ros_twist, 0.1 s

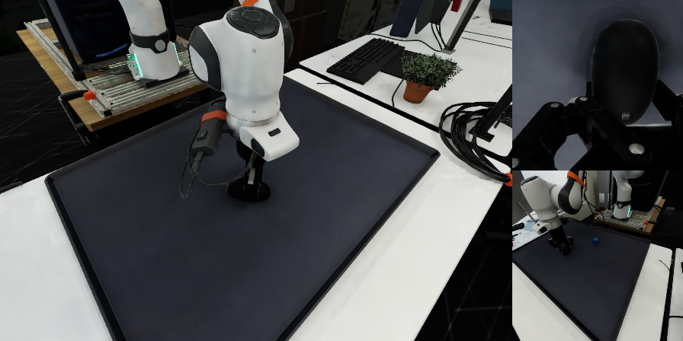R 641 -106 22, -1 0 -100, -64 77 1, 58. Camera 912 -364 469, -50 48 -72, 67 74 3

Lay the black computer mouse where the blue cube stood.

twist: {linear: {x: 0.000, y: 0.000, z: 0.000}, angular: {x: 0.00, y: 0.00, z: 0.00}}
gripper: {position: 0.024}
